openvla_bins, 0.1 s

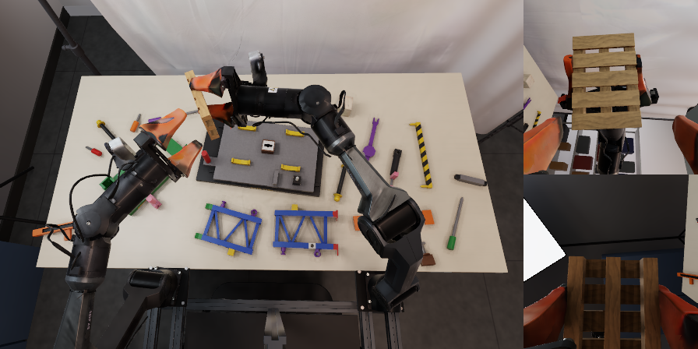R -118 -156 638, -98 -10 16, 10 41 90, 79. L -140 -77 592, 63 -73 25, -7 -38 -92, 100. Camera 980, -3 -33 -94

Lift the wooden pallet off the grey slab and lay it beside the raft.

128 128 128 127 127 129 95 128 128 128 128 128 128 255
